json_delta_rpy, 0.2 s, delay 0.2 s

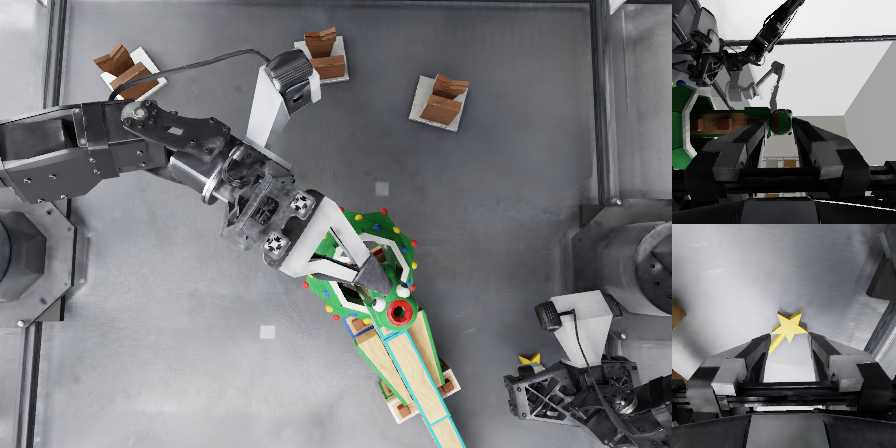R -145 -307 44, 0 0 -100, 19 -98 0, 40. L -15 -45 344, -51 -86 -4, -4 -2 100, 25. Camera -7 -11 712, 9 -1 -100, 2 -100 1

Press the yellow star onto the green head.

{"right": {"position": {"x": 0.5, "y": -1.1, "z": -7.7}, "grip": 0.68}, "left": {"position": {"x": 1.0, "y": -0.1, "z": 1.7}, "rotation": {"roll": -0.2, "pitch": 0.1, "yaw": 0.1}, "grip": 0.00}}
